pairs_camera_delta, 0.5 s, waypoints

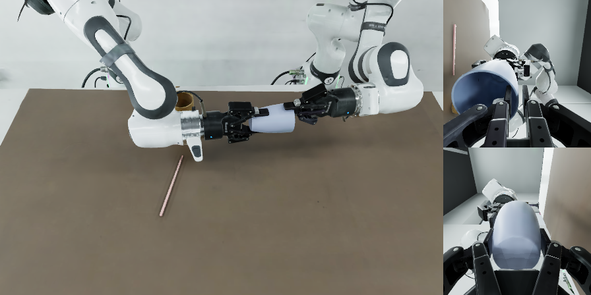R 113 -71 837, 99 -10 8, -1 58 81, 64. L 171 -100 813, -99 12 -8, 0 -58 -81, 17. Camera 876, 2 -59 -81

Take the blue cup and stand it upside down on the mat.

R: position x=-8 y=-1 z=-1 rotation rx=+0.0 ry=-0.2 rz=+0.0 grip=-41 | L: position x=+14 y=-1 z=+1 rotation rx=+0.0 ry=+0.3 rz=+0.4 grip=+19
